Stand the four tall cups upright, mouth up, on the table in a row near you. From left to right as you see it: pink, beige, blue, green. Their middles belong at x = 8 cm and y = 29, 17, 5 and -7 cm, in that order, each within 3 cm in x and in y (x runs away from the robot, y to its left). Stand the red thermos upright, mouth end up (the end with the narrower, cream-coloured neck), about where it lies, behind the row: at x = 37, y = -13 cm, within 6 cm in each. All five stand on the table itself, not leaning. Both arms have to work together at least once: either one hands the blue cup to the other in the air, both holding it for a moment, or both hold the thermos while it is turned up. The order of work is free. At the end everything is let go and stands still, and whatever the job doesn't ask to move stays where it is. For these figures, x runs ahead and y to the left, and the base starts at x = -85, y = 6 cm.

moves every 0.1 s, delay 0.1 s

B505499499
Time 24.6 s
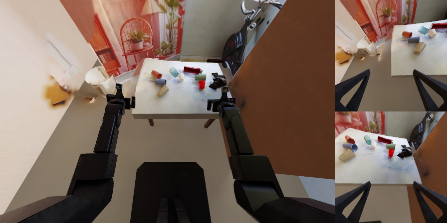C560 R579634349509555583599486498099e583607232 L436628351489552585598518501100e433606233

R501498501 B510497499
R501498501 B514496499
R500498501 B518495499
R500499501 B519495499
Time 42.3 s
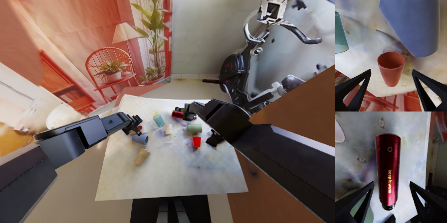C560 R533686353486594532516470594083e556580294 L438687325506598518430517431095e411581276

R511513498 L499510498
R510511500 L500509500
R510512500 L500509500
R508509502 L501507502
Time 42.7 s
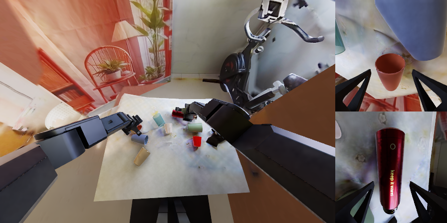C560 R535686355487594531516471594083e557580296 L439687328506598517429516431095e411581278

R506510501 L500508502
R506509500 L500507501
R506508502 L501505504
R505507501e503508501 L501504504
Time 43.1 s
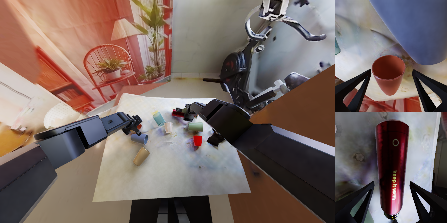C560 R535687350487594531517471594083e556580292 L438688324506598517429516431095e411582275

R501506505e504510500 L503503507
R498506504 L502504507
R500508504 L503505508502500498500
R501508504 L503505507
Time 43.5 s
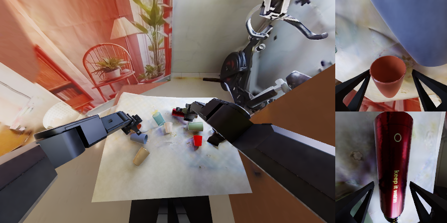C561 R538687349488595530518472594083e558580290 L440687324505598517429515432095e412581275

R501507505 L501505506
R501505506 L502504506
R501503506501501501460 L502501506501500499460
R501500506501501501460 L502498505501500499460
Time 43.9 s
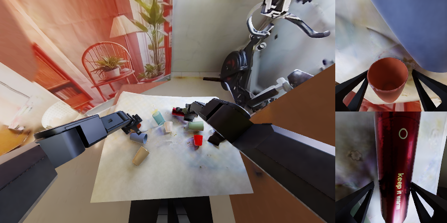C559 R538685353487595530516472595076e559578295 L440685327505598517430516431087e413579278

R501499504500501500460 L502496505501500499460
R501500502500501500460 L502496505501500499460
R499500501500500500460e503502499 L502496505501499499460
R498499501500500500460e503502499 L501496505501499500460
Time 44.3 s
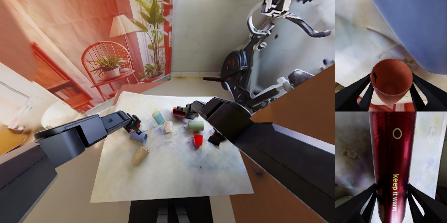C559 R540684354488594531517471594061e559577295 L441684327506598517430516431066e413579278

R498500501 L501496504
R496499502 L503496504
R497500501 L503496504
R496499502 L502496505
R504498499500501501490 L495490504
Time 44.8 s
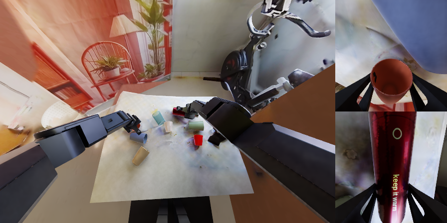C559 R539684354489595530517472594061e560578295 L440684327505598517430516431066e413579277

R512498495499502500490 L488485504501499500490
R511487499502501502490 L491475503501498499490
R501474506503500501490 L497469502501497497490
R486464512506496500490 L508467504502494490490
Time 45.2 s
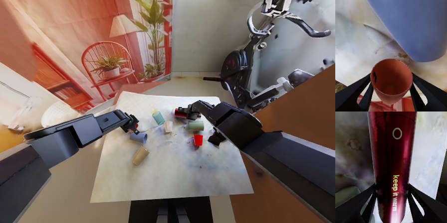C559 R544682351493596527517475595061e570583288 L437679326503599516431514429058e408576276

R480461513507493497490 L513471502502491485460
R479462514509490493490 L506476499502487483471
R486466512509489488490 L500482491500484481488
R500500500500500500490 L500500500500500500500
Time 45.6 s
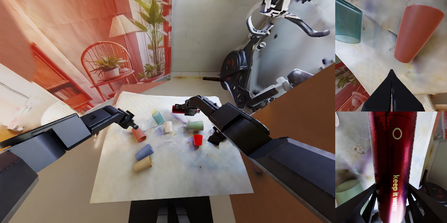C559 R538669355500594533504467594061e575585284 L441669327521596519447528420000e401574271

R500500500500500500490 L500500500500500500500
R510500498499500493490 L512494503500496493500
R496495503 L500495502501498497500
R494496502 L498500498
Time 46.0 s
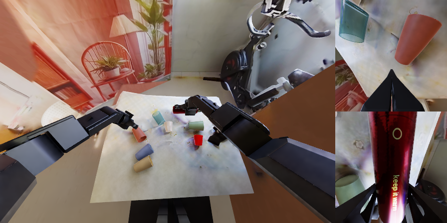C559 R540669354505594533501467595061e575585284 L442668327524595520450529418000e399574269

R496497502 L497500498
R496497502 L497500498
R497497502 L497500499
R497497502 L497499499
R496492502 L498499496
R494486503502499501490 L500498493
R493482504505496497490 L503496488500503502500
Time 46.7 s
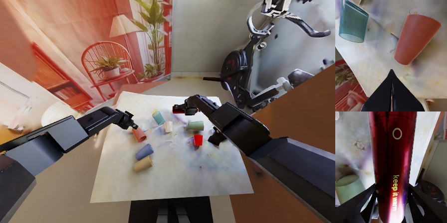C559 R539667354505594533499467595061e576585284 L442668326524595520450530418000e399574268

R497481505507493492490 L504494485501507503500
R499485503509489487490 L508487480501510504500
R497487501511486484490 L508484473500512507500
R495489500511485483490 L513480472500514507540
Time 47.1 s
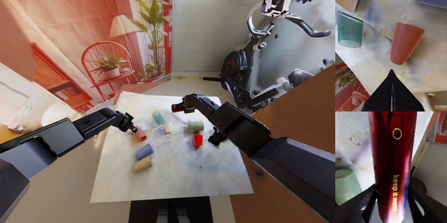C559 R537660356515589543483459590061e576585284 L442665320519597518442526423000e396573266

R494489501511485483490 L517477472500514507540
R495490502511485483490 L518484477500512507540
R495490501511485482490 L519492482499511507540
R496491501511485482490 L516503488499508506540
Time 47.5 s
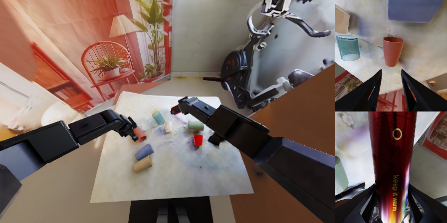C559 R535657357526576560453455576061e575585285 L445660309508599514427515433051e394571265

R495493501510485483490 L519508494500505502536
R497493502511485482490 L513507499500503500519
R497492505511485482490 L505508499500501500507
R497492506511485483490 L498506500
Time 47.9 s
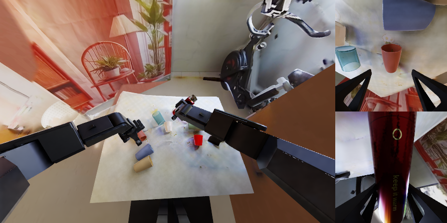C559 R534655357529560574430461559061e573585286 L451662306505599512423512438093e398573267

R499492507512486482490 L499503500
R502495506511486481490
R501498505511486481490
R500498506511486482490
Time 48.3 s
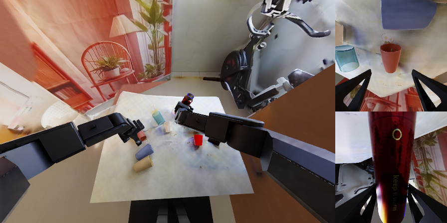C559 R532653358522538590408477532061e571584288 L450663306504599512423511438094e398574267

R501499506511486482490
R498499506510488485490
R496501505508491489490
R493501505505495494490
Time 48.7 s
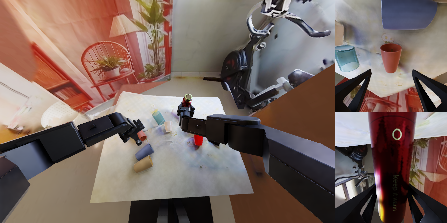C559 R533654359511521597401496512061e568583288 L450663306504599513423511438094e398574267

R493503504502498498490
R494501503
R496500501
R496500501
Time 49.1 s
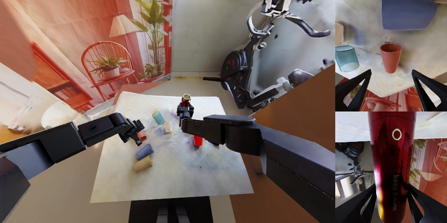C559 R532655360509518598400499509061e565584289 L450663306504599512423511438094e398574267

R496499501
R496500500
R496499500
R496500500
R496500500
R496499500
R496499500
R495499500
R495499500
R495499500
R496500500
R497500500
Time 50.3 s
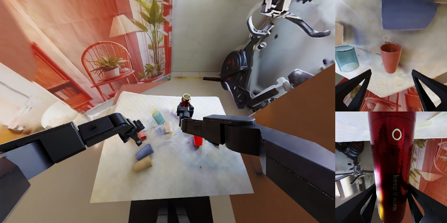C559 R532655360509518598400499509061e565584289 L450663306504599512423511438094e398574267

hold
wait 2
R499506498499500499490 L500506501500501500506
R499511497 L501512502500501500506
R500513497 L501522503
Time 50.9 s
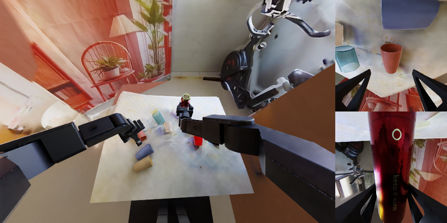C559 R531655360509518598400499509061e564584289 L450664306505599513422512438097e399574267

R503513497 L501527506
R505512496 L499529503499500502500
R505511497 L497527503
R503509498 L497523502
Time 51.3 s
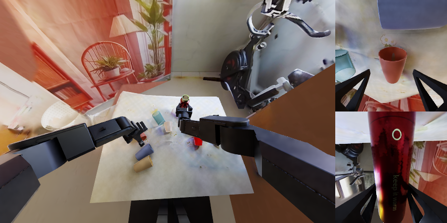C559 R530657360508518598400499509061e560585288 L452674308505599513422512439099e404578270

R502508497 L497520502
R503507497498501499539 L497517501
R503506497498501499539 L498515500
R502505497499500499534 L498512499
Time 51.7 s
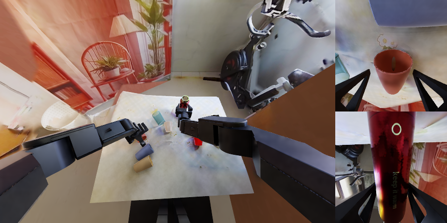C559 R530659360509518598400499509076e559585288 L452681309504599513422511439099e408580271

R502505497499500500513 L498509499
R502505497 L498505499500500501460
R503505497 L499502499500500500460
R503505497 L501501500500500500460
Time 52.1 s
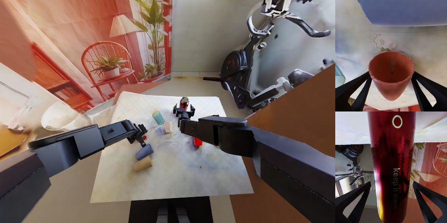C559 R530658360509518598400500509098e559585288 L452684309503599513422511439084e410581271

R503505497 L500501500500500500460
R503504497 L500501500500500500460
R503504497 L500501500500500500460
R506502493500501499500
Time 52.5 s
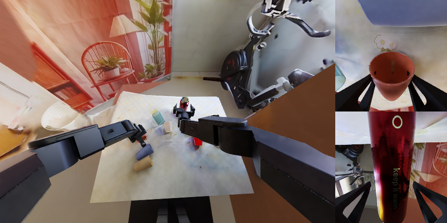C559 R530659360509518598400500509098e559585288 L452684309504599513422511439064e410581271

R509500488
R503493477
R504486471
R498473470498499503500 L493495499500500501490
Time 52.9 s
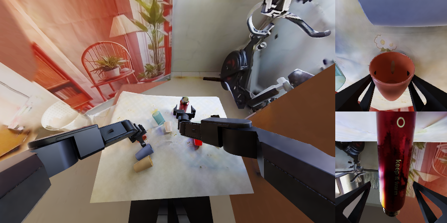C559 R531656355510517598401504510098e564585287 L452684309504599513422511439064e410581271

R492461472499499504500 L485489498500499502490
R490457483500499506500 L488480498500499499490
R492461492500499506500 L493474497500498497490
R498469500501500504500 L500474497499493490490
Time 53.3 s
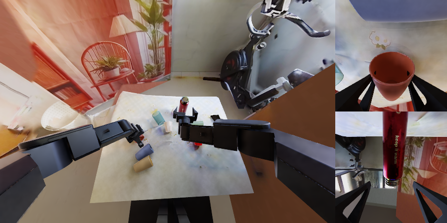C559 R529644344509519598400503509098e576584285 L447680308502599512422509438064e406579269

R503476505 L505478496499489484490
R506487505 L496483494498486482490
R507493504 L493485492497484481490
R508496505 L487487494498483482490
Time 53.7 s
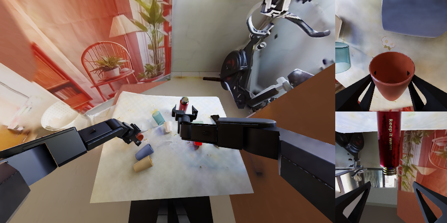C559 R527637343508519598400500508098e579582286 L448673305522597510437522425064e397576262

R509496505 L488487494499483481490
R509496505 L485490493498483482490
R509496505 L483492492498483482490
R508496505 L481494494498483483490
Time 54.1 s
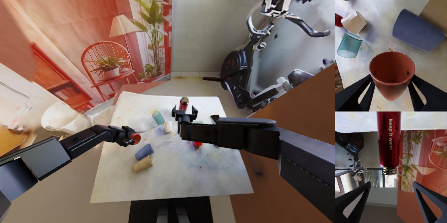C559 R527637343508519598400500508098e579582286 L447669301547587516465534413064e390574251

R508496505 L478496492498483484490
R506497505 L478496493498482483490
R505497504 L479497492498483482490
R505497504 L479499493498483483490
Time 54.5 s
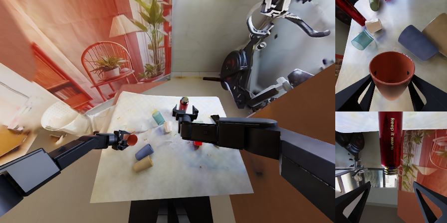C559 R528637343508519598400500509098e580582286 L443666297566571526498537407064e386574241

R505497504 L479499494497482483490
R505497504 L481499495498483483490
R504497504 L482500495498483483490
R504498503 L487501495498483481490
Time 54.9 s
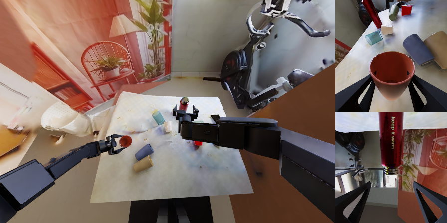C559 R528637344509519598400500509098e580582286 L437665294574555539525532408064e386575234

R501499502 L489502495498484481490
L487503496498483482490
L486502498498483482490
L488503496498485483490
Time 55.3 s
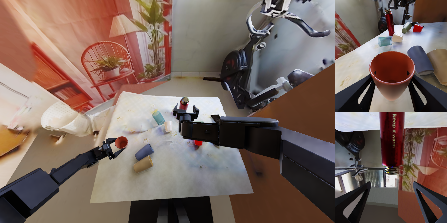C559 R529636344509518598400500509098e580582286 L433664291576530558556516418064e390580229

L488504496498486484490
L488505496499489489490
L487508496499493495490
L489506498500496497490
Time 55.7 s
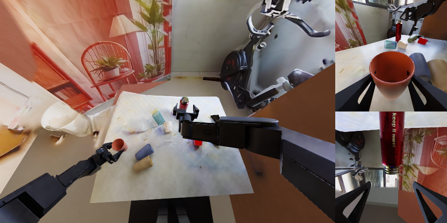C559 R529636345509518598400500509098e581582287 L430666288571517568569502428064e394584227

L491505501
L495502504
L498499508
L500497509
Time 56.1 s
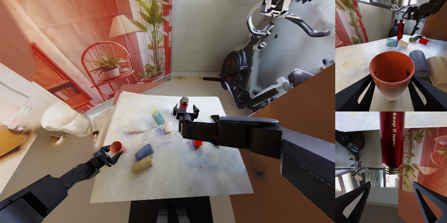C559 R529636345509518598400500509098e581582287 L427668286569517570571500430064e395586227

L501497508
L501497507
L501497507
L501497507
L501497507
L501497507
L501497507
L501497507
L501497506
L501498504
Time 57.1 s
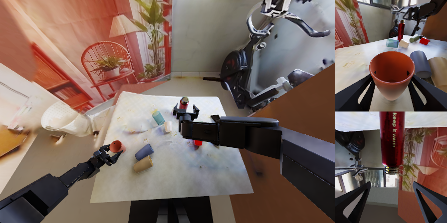C559 R529636345509518598400500509098e581582287 L427668287569516571572501430064e396586227

hold
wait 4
R496502494499500500500 L500503501
R493502489498500501500 L500507501
R489500486494500505500 L501512500
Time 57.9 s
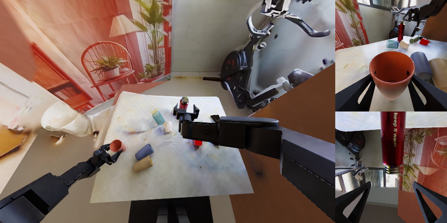C559 R529636344510518598400501510098e581582287 L427667288569515571571501430064e396586228

R487499484490501509500 L500514497
R487497484488501512500 L498513496
R490498485486502514500 L497510496
R491499485485503515500 L498507498498500502538
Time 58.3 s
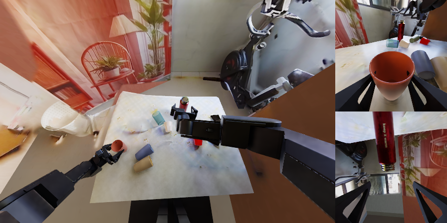C559 R525634340509534594401489513098e583581286 L428670289569514571571501430064e398588231

R491499485484503516500 L499505497498500501538
R490500484484502516500 L500503497500500500532
R492499484485502516500 L499503497500500501512
R493500484485502516500 L500504497
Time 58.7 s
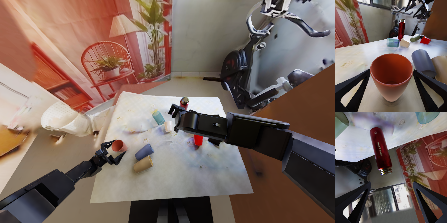C559 R521632336503556583407471522098e587581285 L427670289569515571571501430099e399588232

R493501484485502516500 L500503497
R493501485485502516500 L493499493
R493501485486503516500 L487495490
R494501484486503516500 L483486483
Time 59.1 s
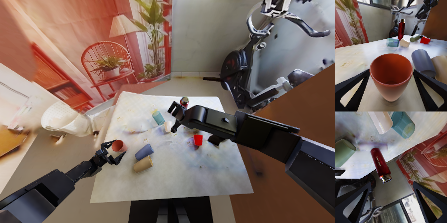C559 R518631331489572569416456533098e593580282 L427670288569515570571501430100e398587231

R494502483485502516500 L479481477
R495502484486501516500 L480474474497501503500
R495502485486502516500 L484470477496501504500
R496503483485502515500 L494469483494503507500
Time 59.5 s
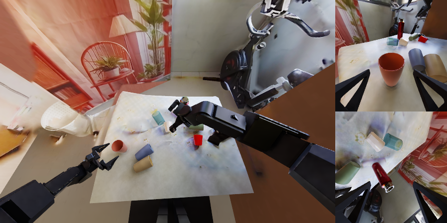C559 R515630326471580553430445545098e598581278 L420663281569521570571501430100e389579222

R495503484486501516500 L502475488490504512500
R496503485486501516500 L513476495490505511500
R498505484485501515500 L518480499490505511500
R496506484485501515500 L523485504490504511500
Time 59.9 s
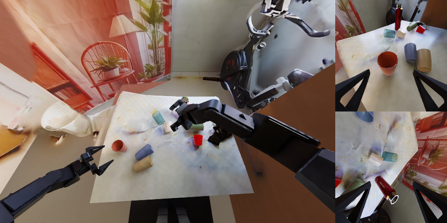C559 R511628320451579536445440557098e602581274 L419656276565546561568501426100e380565214

R497508485485502514500 L527488505490504510500
R499510485485502514500 L530491507491503510500
R499510485484501514500 L530494509491503510500
R499511485484500514500 L533495511491503509500
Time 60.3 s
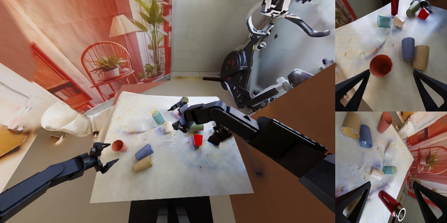C559 R507626313431570519459441569098e605582270 L427655277555568547564501423100e377561214

R497511487485501514500 L535496516492503509500
R497512486484501514500 L541499513491503508500
R496512485483500514500 L542502511490502508500
R495512486483499513500 L540502512490502509500
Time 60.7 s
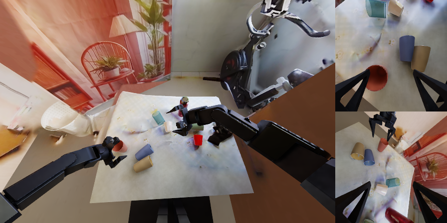C559 R503625308416553504471448580098e606583266 L438656282542585533561500421100e381567219

R492511487484499514500 L541503511490503509500
R489511486484499514500 L541504510490503509500
R484511484483498515500 L540505509488502510500
R480509483483496515500 L538506506487502512500
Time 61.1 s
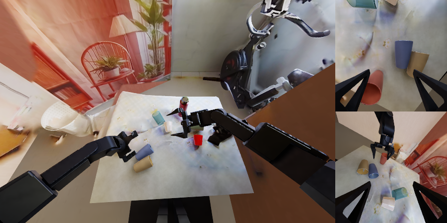C559 R502625304407536494478458588098e606584265 L450658285528594518559498419100e388578226

R480510483483496513500 L536507506486503513500
R478511481486497510500 L530510502487502511500
R477511481489497508500 L525511500489501509500
R479510481492497505500 L516512496492500506500
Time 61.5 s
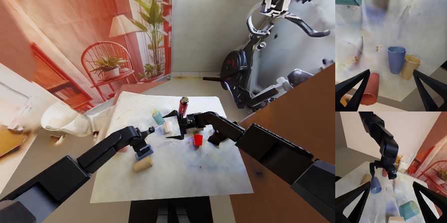C559 R497623301402514485482471594098e600588266 L464659288509600499556494418100e402590238

R483511485495499501500 L513511497497500502500
R489508488496499500500 L503508497e502501507
R492508489497499500500 L499506498e498498506
R492506491 L498503500
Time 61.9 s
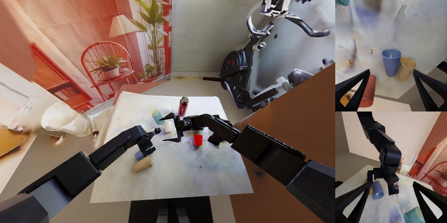C559 R492624298402509483481475595098e596590266 L470662287504600493556492417100e408593242

R492506491 L495504498
R492506491497499501500 L495504497
R492506491 L495504497
R492507491 L495504497
R493507491 L495504497
R493507491 L495504497
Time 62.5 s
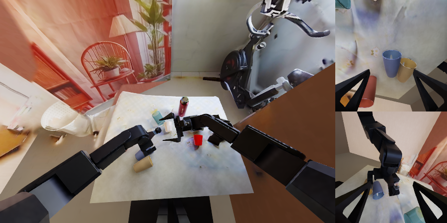C559 R492624298402509483481475595098e596590266 L470661287504600493555492417100e408593243

R493507491 L496504497
R493507491 L498503498
R493507491 L500502498
R494505493 L500502498
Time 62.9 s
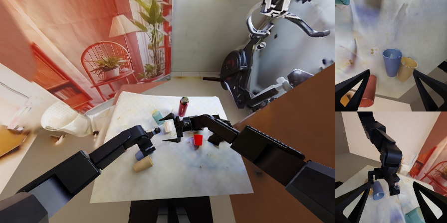C559 R492625297402509483481476595098e596590265 L469662287504600493556492418100e408593243

R496503496 L500502499
R499502498 L500502499
R499502499 L500502499
R499502499 L500501499
R499502499 L500501499
R499502499
R499502499
R499502499
R499502498
R499502498
R499501499
hold
L500506498
L501511497
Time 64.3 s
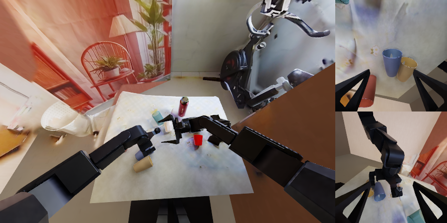C559 R491626296402508482481478596098e595591265 L469662287504600493556492418100e408593243

L500519496
L501524495499501501500
L502525494e507504506
L504523495e507504506
